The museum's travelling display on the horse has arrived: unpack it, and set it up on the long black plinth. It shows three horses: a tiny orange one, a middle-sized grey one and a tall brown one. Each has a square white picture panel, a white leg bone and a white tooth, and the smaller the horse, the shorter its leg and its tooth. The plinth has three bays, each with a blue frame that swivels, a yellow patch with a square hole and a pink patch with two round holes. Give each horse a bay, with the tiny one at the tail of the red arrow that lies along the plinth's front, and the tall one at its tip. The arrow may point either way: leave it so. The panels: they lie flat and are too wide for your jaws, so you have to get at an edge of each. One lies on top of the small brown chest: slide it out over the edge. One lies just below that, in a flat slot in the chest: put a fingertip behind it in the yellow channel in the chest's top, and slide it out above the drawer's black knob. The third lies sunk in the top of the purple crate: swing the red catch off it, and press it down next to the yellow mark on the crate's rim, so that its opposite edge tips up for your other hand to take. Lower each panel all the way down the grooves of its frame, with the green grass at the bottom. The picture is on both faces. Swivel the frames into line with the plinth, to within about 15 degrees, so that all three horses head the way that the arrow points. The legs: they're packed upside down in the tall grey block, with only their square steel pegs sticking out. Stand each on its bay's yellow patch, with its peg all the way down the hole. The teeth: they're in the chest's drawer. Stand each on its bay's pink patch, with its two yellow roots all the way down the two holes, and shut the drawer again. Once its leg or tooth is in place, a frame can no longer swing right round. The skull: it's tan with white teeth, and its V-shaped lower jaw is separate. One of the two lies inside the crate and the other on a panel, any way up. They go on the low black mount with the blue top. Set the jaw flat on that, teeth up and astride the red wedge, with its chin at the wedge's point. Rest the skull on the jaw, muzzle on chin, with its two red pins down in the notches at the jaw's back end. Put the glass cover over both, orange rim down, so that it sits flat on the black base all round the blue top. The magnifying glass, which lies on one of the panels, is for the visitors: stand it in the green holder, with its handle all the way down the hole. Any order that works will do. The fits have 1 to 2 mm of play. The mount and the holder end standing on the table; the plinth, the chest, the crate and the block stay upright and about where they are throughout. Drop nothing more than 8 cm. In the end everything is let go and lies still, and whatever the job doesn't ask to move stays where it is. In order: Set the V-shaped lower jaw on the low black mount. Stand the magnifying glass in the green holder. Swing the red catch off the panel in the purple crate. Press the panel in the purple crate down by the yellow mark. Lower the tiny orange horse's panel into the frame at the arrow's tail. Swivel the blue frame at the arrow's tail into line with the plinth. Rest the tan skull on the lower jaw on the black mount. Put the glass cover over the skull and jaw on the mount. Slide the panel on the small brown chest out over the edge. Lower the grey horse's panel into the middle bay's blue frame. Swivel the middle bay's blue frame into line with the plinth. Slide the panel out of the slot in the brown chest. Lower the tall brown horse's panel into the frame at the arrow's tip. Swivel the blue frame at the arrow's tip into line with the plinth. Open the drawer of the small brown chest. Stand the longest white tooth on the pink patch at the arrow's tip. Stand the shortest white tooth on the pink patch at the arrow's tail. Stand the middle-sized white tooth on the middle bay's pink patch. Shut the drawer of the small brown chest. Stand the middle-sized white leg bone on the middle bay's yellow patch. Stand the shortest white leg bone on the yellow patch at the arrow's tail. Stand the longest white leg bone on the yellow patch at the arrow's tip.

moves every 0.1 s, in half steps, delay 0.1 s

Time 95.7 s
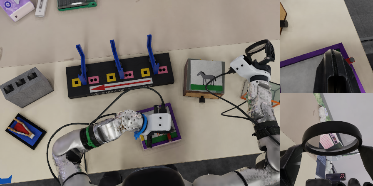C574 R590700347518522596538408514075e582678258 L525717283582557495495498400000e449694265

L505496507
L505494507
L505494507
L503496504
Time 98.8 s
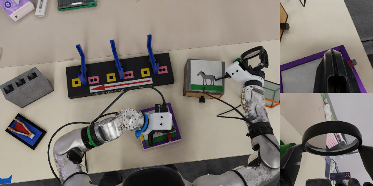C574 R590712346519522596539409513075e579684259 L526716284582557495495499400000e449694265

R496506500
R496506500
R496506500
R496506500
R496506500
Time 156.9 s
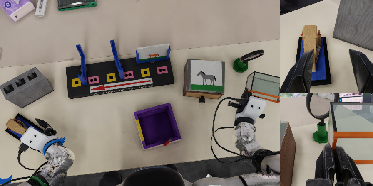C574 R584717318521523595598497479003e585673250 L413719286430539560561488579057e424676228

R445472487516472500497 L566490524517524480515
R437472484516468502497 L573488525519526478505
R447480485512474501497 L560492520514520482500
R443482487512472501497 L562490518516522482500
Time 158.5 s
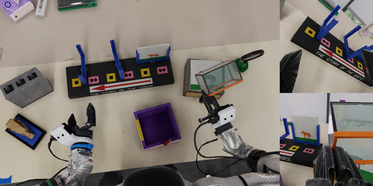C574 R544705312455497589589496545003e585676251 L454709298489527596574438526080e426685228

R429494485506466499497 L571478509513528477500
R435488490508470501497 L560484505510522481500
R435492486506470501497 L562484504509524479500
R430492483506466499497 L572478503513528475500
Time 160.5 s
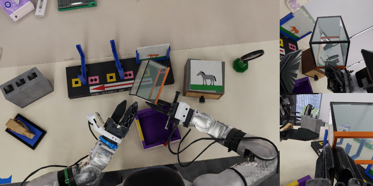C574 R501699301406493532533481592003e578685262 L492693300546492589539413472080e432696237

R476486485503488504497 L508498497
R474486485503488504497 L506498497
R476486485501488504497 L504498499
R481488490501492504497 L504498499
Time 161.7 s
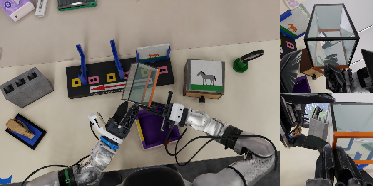C574 R497697298403493524525479595003e576686264 L493693300547492588538412472080e432696237

hold
hold
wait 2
L508498517
L514498530
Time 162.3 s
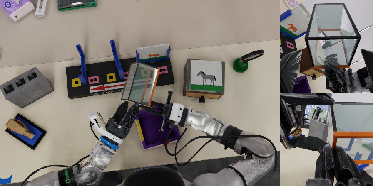C574 R497697298403492523525479595003e576686264 L493692300547491588537412471080e432697238

L516502536
L506508531494496501500
L505506527494496501500
L503506523
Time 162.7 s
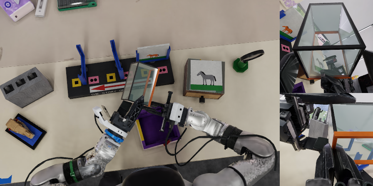C574 R497697298403492523525479595003e576686264 L496691305547491588537412471080e435698243

L503504521
L501504520
L503502521
L503504521
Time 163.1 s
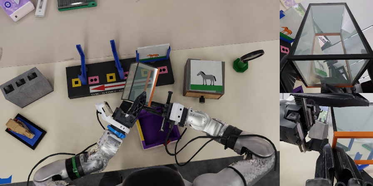C574 R497697298403492523525479595003e576686264 L498691308547492588538412472080e436699245

L500504516
L497504512
L497502508
L497500506500498500460
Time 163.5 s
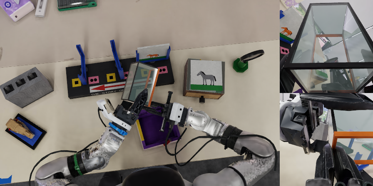C574 R497697298403492523525479595003e576686264 L498692309547492588538412472080e437699247

L497500506500498498460
L495500505500498500460
L498500504500500500460
L496500503500500500460
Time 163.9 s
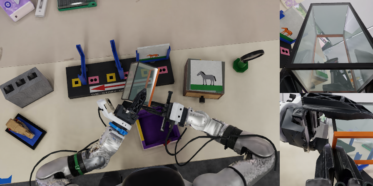C574 R497697298403492524525479595003e576686264 L498692310547492588538412472062e438699247

L496500501500500500460
hold
L496498501
hold
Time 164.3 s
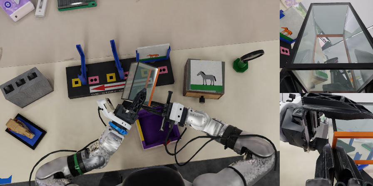C574 R497697298403492524525479595003e576686264 L498692310547493588537411472062e437699247

Le503506494
R500502498500500500516
R500502498500500500516
R500506500500500498512 L502496500
R502510502 L506494497
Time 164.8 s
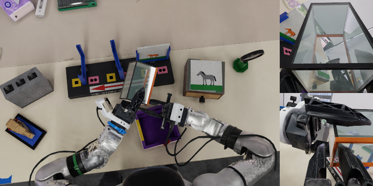C574 R497695298403490523524479595017e576686264 L497693310546494589539411474062e437699246

R502508502 L506494497
R502508502 L506494497
R500506502 L504496499
R529514498
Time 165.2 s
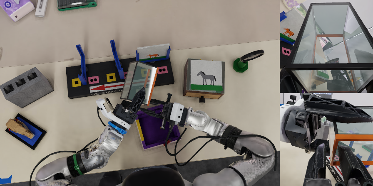C574 R497696298403491523525479595017e576686263 L498692310547493588538412473062e438700246

R556522491
R554516491
R546510518501504492500 L478508497497490506490
R545514542498506482500 L454516494494480513490
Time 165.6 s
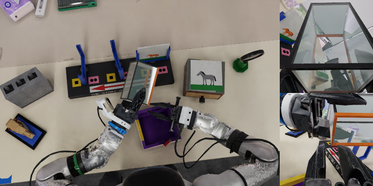C574 R504700297403494523524479595017e579685260 L498692310547493588538412473062e437700246

R546520550497510477500 L446516493494476515490
R547520556493510473482 L436514492494474517490
R549520562492508467482 L429516491493472521490
R538512551493506475493 L442514493494478515490
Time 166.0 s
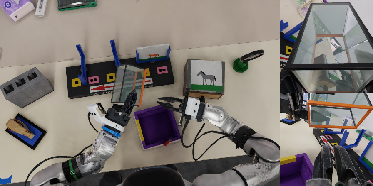C574 R511704305404509526524476594003e580681261 L488696309535501594550415482062e435698242

R540514549489508472500 L445512491494476515490
R546514554488508468500 L435514488492472519490
R537508545493508475500 L445512491492478517490
R539512543489510474500 L443510489492478517490
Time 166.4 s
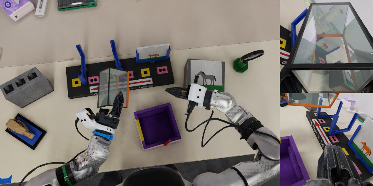C574 R518706313408527528522476595000e579676263 L478699307520509598561421495062e431695237

R547512546488510470500 L435514486492474519490
R557510560487514462500 L416522481487466525490
R561514558485516460500 L414518481489464527490
R560514552485516460500 L412516479487464527490
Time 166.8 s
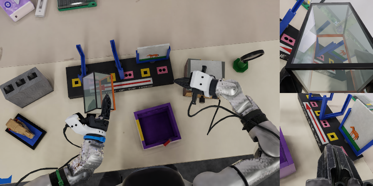C574 R525707321416545530522478595000e578673266 L466702305503517599570429510062e429691233

R562514550485516460500 L414516477487464527490
R561512548487518460500 L412516477487466527490
R563512548487520458500 L414516475487466527490
R561508544487522460500 L410516475485464526490
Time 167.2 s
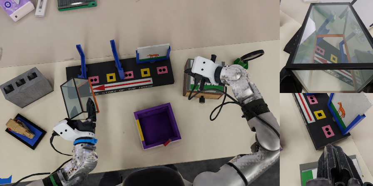C574 R534709329432566532524480595000e575670271 L452704301481523595576442529062e426687230

R559506542487522460500 L411516473484464528490
R558506537487522460500 L407514470484464528490
R560506536489524458500 L407516468482464528490
R558502533491524459500 L407514468482464528490
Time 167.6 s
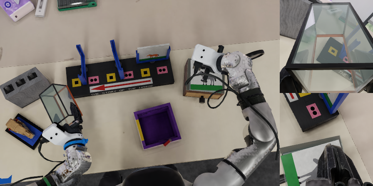C574 R542710336453582532529480594000e569667276 L438707296459527587576458549062e425682228

R557500531491524461500 L407512466482464528490
R540498519493518473500 L435510474487476521490
R542496517495518473500 L435508472485476520490
R544490520496520469500 L425510469483472522490
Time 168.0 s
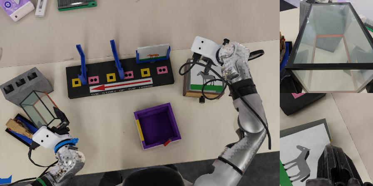C574 R548711340473591532535479591000e563665280 L426708292442527577572472563062e424679227

R534490518497516473500 L435508474486474518490e499492488
R525492509500510486500 L435510470484474518490e500496486
R518494504501504494500 L437506472486476518490
R507492505 L431504471485474520490
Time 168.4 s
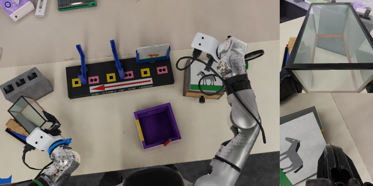C574 R553710342486594531538476589000e559664283 L417710288431526568566483573062e424678225

R505492505 L441508472486478514490
R503492504 L449512473485480510490
R502494502 L457512474487482508490
R502496502 L463512477489484509490
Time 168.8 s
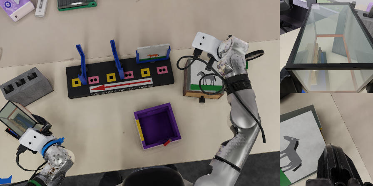C574 R553710343487594531538476589000e559664283 L409711285424525559559491580062e424677225

L466508480489486507490
L468510480489488507490
L470508480489488507490
L470508480491488507490
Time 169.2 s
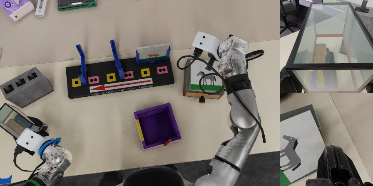C574 R553709343487594532538475589000e559664283 L406712284421526555556496583062e424677225

L472508480491488505490
L476506483493490505490
L482504486494492503490
L485504488494494503490
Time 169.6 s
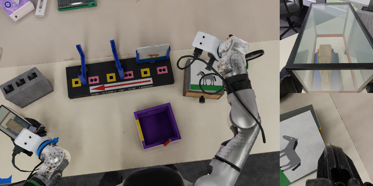C574 R553709343487594532538475589000e559664283 L404713283419526552554498584062e424677225

L485504488494494503490e501502492
L485502488496494503490e501502492
L487498490498494504490
L489494495500496504490
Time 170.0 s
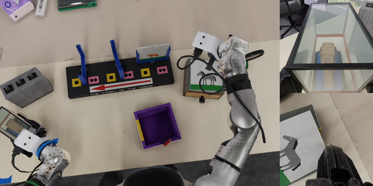C574 R553709343487594532538475589000e559664283 L404713282418527551553499585062e424677224

L493498495
L497500496
L497502496
hold
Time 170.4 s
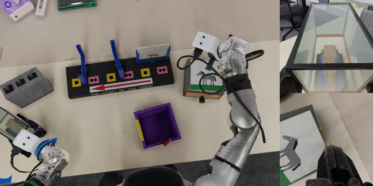C574 R553709343487594532538475589000e559664283 L403713281417526550552500586062e424677224

hold
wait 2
L504502502
L505502505
L505514505
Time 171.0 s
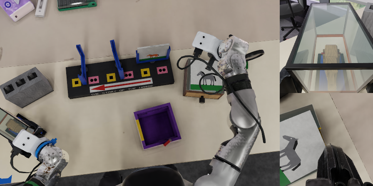C574 R553709343487594532538475589000e559664283 L402713281417526549551500586062e424678224

L504524502
L502534500
L502532502
L502532502
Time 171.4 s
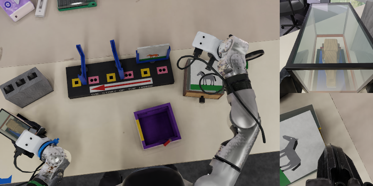C574 R553709343487594532538475589000e559664283 L403718281417527548550500586062e425682224

L502528502
L502520502
L501514504
L503514504
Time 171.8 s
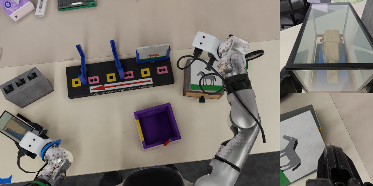C574 R553709343487594532538475589000e559664283 L403723281417527548550500586062e426686223

L503516504
L503514504e509518491
L501514504e509518491
L499512506
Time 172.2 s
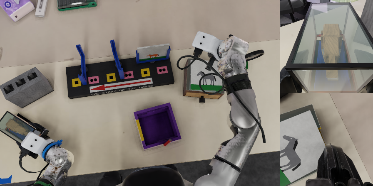C574 R553709343487594532538475589000e559664283 L403726281417527549550500586062e427689223

L499504506
L501502504
L503498504
L503498504
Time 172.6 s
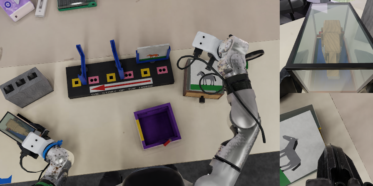C574 R553709343487594532538475589000e559664283 L403727281417526549550500586062e428691223

L503498504
L503498504
L503498504
hold
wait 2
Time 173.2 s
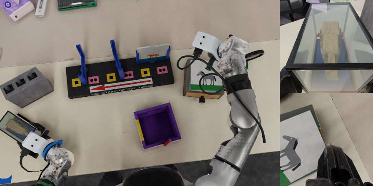C574 R553709343487594532538475589000e559664283 L403727281417526549551500586062e428691223

hold
L502504500
L500506500
L500508500
L496506498
L498506498
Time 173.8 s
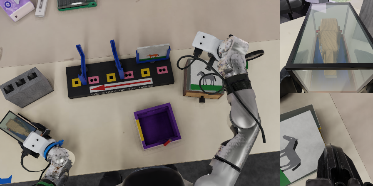C574 R553709343487594532538475589000e559664283 L403728282417526550552500586062e429691223

L496506498
L498508498
L496508498
L498508498
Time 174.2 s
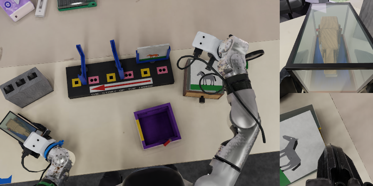C574 R553709343487594532538475589000e559664283 L403729282417526550552500586062e429692223

L498508498
L498506498
L498504498
hold
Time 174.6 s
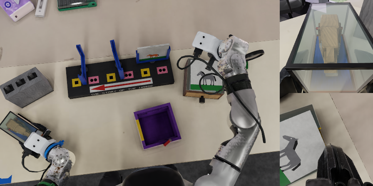C574 R553709343487594532538475589000e559664283 L403730282417526550552500586062e429693223

hold
L500504498
hold
hold
hold
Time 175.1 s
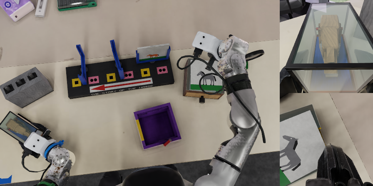C574 R553709343487594532538475589000e559664283 L403730282417525550551500586062e430693223

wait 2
L500502498498500498519
L500502498498500498519
L500502498498500498516
hold
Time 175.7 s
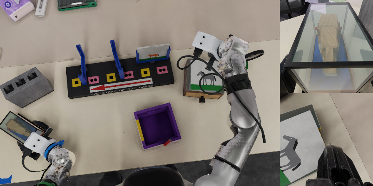C574 R553709343487594532538475589000e559664283 L403730282417526550552500585078e430693223

hold
hold
hold
R498518504
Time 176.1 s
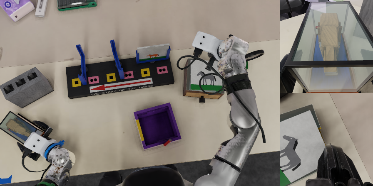C574 R553709343487594532538475589000e559664283 L403730282418526550552500586079e429693223

R495536509
R495550511
R499550512
R500530496
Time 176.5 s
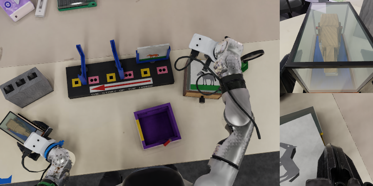C574 R552716344488594531538475589000e557667284 L403730282417526550552500586079e429693223

R501514478
R502502466
R488506466
R488506470
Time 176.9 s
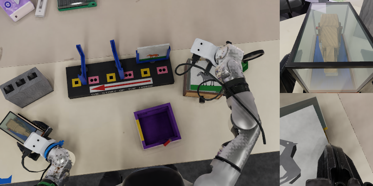C574 R554718341489594533539474588000e561667282 L403730282417526550552500586079e429693223

R490506481
R492506483
R494506481
R495506477
